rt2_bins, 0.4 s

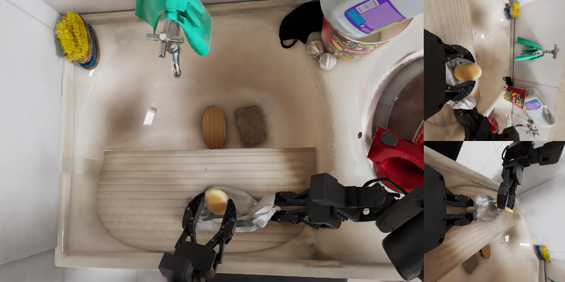R 233 10 -14, -10 84 -53, 94 -8 -32, 13. L 249 123 42, 85 -22 -47, -19 -97 12, 54. Camera 299 -1 850, 10 17 -98, 2 -99 -16

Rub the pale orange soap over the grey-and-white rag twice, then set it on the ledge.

0 128 128 128 129 128 128 245 128 147 120 134 129 126 223
